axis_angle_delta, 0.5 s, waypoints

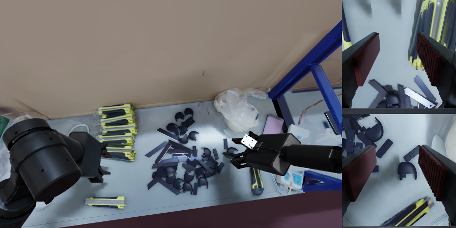R 552 -184 93, 25 27 -93, 78 -62 3, 51. L 505 229 98, -1 1 -100, 100 -2 -1, 45. Camera 435 17 723, 36 0 -93, -2 -100 -1

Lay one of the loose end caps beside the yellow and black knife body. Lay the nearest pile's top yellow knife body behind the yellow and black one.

right position: 6.6 8.7 -1.6; rotation: -0.01 0.08 1.00 27.2; gripper: 5.3
left position: 5.2 -1.0 -2.0; rotation: -0.03 -0.08 1.00 1.0; gripper: 4.6
